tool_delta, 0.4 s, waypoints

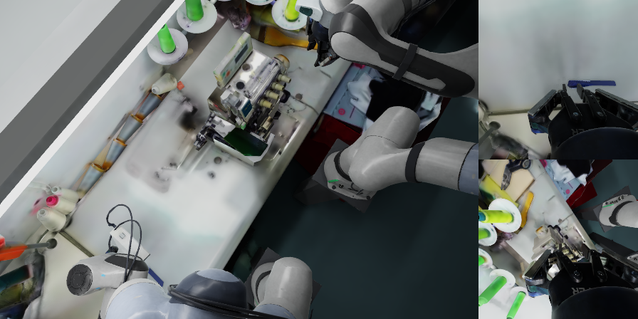R 218 740 463, 0 100 0, 35 0 -94, 52. L -371 1057 -136, 1 100 0, 77 0 -64, 32. Camera 1098, 0 98 21, 100 0 0

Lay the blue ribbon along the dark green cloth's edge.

R500500500500500500499 L495500527500500500501
